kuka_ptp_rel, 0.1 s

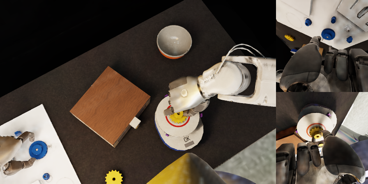R joints 84 -74 -10 118 -128 14 25, 324 -174 131, -8 3 -100, -65 -76 3, 24, tips -43 -77 194, -40 -112 198, -22 -78 99, -2 -81 93, 16 -87 81. L joints 75 -62 -8 79 -109 1 21, 467 284 65, -7 -19 -98, 94 -34 0, 50, tips -49 67 193, -47 130 199, -20 79 100, 0 81 94, 18 85 83. Camera 222 31 955, 26 -15 -95, -50 -86 0

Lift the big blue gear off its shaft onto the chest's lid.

R: PTP_REL {A1 1.25, A2 -0.66, A3 0.96, A4 1.00, A5 1.01, A6 1.60, A7 0.97}
R: GRIP(0.0)
L: GRIP(51.7)
